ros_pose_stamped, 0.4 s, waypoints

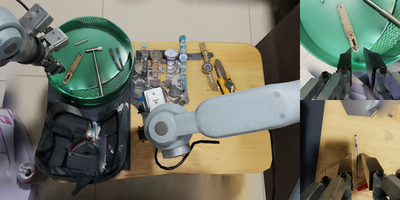R 276 -87 14, 9 3 -100, 26 -97 0, 16. L 440 162 91, 10 -23 -97, -71 -70 9, 18. Camera 153 1 914, 24 -10 -97, -1 -100 9
right_pose: {position: {x: 0.2757, y: -0.0871, z: 0.0143}, orientation: {x: -0.990, y: -0.132, z: -0.048, w: 0.007}}
right_gripper: {position: 0.0157}
left_pose: {position: {x: 0.4399, y: 0.1617, z: 0.0906}, orientation: {x: 0.918, y: -0.375, z: 0.092, w: 0.087}}
left_gripper: {position: 0.0176}

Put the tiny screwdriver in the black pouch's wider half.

right_pose: {position: {x: 0.2767, y: -0.0872, z: 0.0147}, orientation: {x: -0.990, y: -0.131, z: -0.050, w: 0.008}}
right_gripper: {position: 0.0148}
left_pose: {position: {x: 0.5265, y: 0.1319, z: 0.0838}, orientation: {x: 0.871, y: -0.485, z: 0.070, w: 0.049}}
left_gripper: {position: 0.0166}
